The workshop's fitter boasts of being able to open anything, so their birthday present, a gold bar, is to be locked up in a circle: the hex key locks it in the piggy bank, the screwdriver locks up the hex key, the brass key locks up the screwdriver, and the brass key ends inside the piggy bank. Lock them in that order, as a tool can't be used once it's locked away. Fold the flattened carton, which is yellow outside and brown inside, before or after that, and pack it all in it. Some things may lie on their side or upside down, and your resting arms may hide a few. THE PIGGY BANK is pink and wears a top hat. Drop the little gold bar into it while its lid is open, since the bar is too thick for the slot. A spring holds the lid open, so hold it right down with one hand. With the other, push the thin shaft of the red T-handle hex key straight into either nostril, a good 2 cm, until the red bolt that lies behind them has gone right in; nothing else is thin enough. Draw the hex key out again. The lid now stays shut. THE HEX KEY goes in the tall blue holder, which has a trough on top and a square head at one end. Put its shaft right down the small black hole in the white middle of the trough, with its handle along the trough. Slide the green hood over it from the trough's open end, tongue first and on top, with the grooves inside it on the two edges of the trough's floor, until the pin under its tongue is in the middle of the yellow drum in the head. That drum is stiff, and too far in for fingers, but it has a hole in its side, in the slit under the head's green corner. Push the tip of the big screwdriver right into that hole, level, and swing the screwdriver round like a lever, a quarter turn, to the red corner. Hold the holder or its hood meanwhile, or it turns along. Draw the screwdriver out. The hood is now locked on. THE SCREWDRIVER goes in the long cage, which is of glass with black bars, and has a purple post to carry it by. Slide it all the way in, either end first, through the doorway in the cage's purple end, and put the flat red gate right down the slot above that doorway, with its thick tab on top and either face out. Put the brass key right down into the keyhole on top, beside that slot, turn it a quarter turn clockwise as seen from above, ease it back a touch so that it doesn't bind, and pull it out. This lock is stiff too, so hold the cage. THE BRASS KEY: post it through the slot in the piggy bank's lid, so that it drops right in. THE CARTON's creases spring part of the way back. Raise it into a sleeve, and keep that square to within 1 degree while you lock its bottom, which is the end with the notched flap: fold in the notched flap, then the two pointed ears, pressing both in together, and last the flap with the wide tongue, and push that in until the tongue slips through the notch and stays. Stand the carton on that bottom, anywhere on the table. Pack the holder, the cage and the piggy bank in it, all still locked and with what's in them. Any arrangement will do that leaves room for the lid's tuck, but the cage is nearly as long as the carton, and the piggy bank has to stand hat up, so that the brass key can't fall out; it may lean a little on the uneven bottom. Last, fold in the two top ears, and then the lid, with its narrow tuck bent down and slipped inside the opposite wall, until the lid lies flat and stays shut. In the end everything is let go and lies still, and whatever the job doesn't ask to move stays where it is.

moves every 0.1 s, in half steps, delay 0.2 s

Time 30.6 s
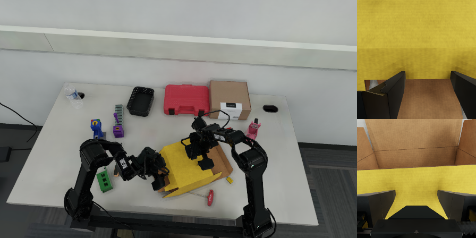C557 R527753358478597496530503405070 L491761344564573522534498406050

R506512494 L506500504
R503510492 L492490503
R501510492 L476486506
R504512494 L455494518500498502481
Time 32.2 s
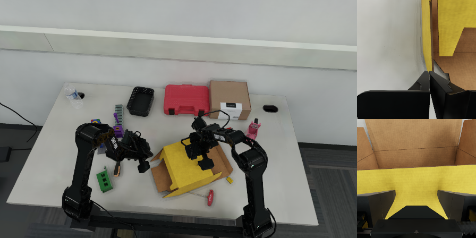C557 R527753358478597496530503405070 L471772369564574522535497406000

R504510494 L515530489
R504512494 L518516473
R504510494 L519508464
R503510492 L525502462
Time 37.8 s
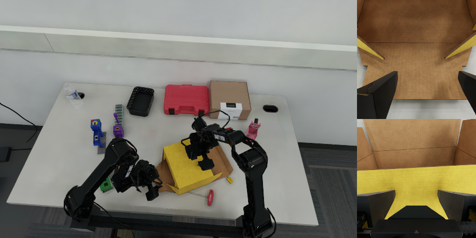C557 R527754357478597495530502405071 L482777337564574522535497406076

R503512492 L499502510
R504512494 L500500504
R504510494
R504510494
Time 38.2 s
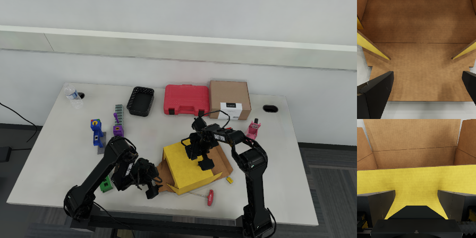C557 R527754357478597495530502405071 L482778339564574522536497407077

R504512494
R502512494
R504512494
R504512494
R504512494
R504510494
R504510494
R502510494
R502512494
R504512494
R504512494 L505504508
R504510494 L511508513
R504510494 L519506515
R504512494 L523506510
R504512494 L523504508
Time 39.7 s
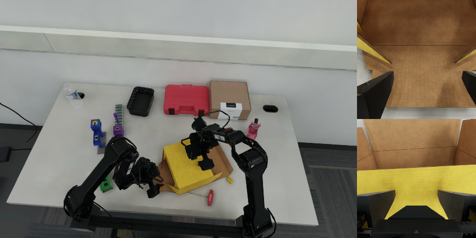C557 R527753357478597495530502405071 L484779341564574522535497406077

R504512494 L523500508
R504510494 L523500508
R504512494 L525500510
R504512494 L523498510
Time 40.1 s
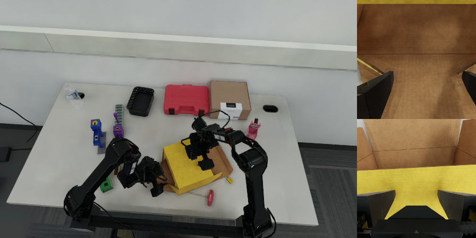C557 R527753357478597495530502405071 L488780342564574521535497406077

R503512492 L521496510
R504510494 L521498510
R504510494 L519498511
R504512494 L513496509
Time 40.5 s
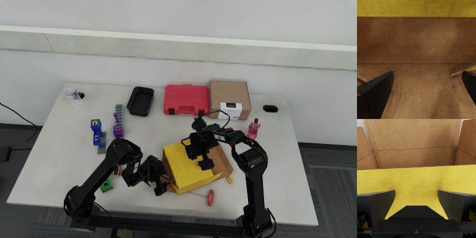C557 R527753358478597496530503405071 L493780343563574521534497406076

R501512492 L506496504
R502512494 L488496497
R504512494 L473494492
R504510494 L457494485
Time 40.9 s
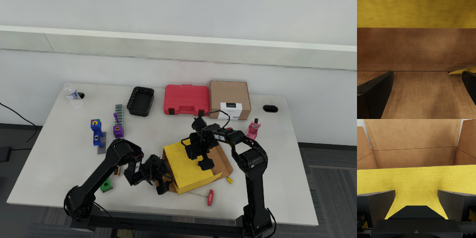C557 R527753358478597496530503405071 L494779344564574522535498406076

R504512494 L448494480
R504512494 L440494477
R504512494 L438494475
R503512492 L461498483
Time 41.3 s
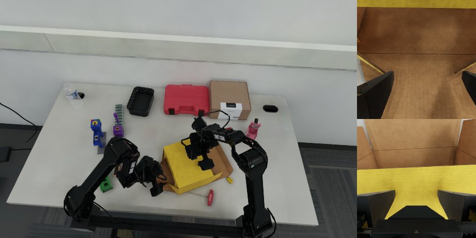C557 R527753358478597496530503405071 L482777340564574522535497407076

R504512494 L465502485500502502474
R503512492 L463504485500502502474
R504512494 L459502483498500500484
R503512492 L477500492
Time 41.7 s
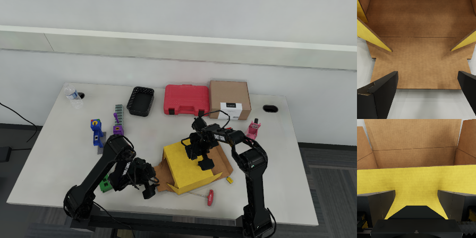C557 R527753358478597496530503405071 L475777337564574522535498406052

R503512492 L485508493500500500489
R503512492 L485514493500500502489
R504510494 L483514493500500500493
R502510494 L486512495
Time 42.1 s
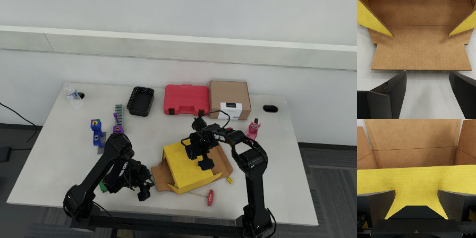C557 R527753358478597496530503405071 L472778336564574522535498406041

R502512494 L492510497
R504512494 L498512498
R504512494 L500512498
R504512494 L500512500
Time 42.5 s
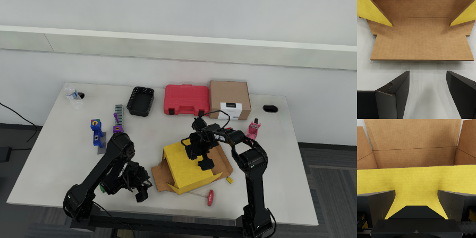C557 R527753358478597496530503405071 L470780335564574522535497406040

R504512494 L500508500
R504512494 L500506500
R504512494 L500504500
R503512492
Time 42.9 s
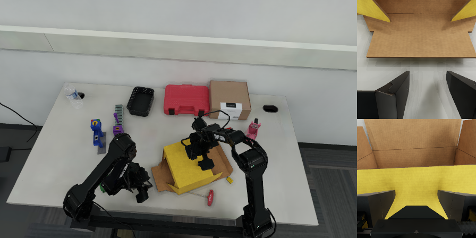C557 R527753358478597496530503405071 L470782335564574522535497406040

R503512492
R503512492
R502510494
R502510494
R504510494
R503512492
R504510494
R504512494
R502510496
R504512494
R503512492
R504512494
R504512494 L500502500
R504512494 L502504504
R503512492 L504506506
R503512492 L504508506
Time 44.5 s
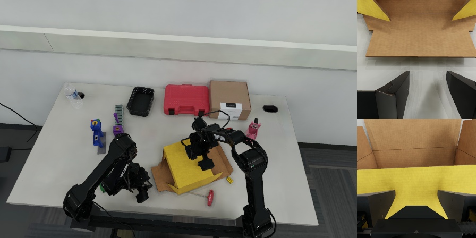C557 R527753358478597496530503405071 L471783335564574522535497406040

R504512494 L507506508
R504512494 L507508508502500500500
R504512494 L509506509
R504510494 L509504507
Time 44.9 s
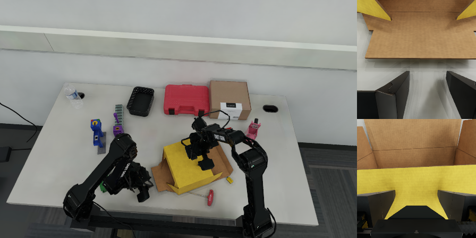C557 R527753358478597496530503405071 L471784336564574522535497406040

R504510494 L510502505
R503512492 L512502505
R504512494 L512500505
R503512492 L512498505
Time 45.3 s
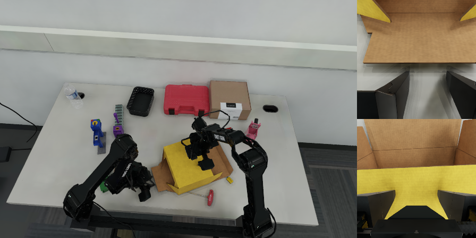C557 R527753358478597496530503405071 L473785337564573522534498406040

R503512492 L510496505
R504512494 L510494503
R502510496 L508490505
R504512494 L510488505
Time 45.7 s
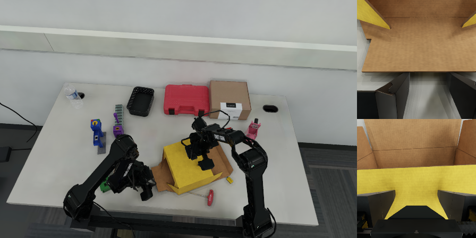C557 R527753358478597496530503405071 L475785338564574522534498406040

R502512494 L510486505
R503512492 L512484505
R504510494 L515480507
R504512494 L519476509
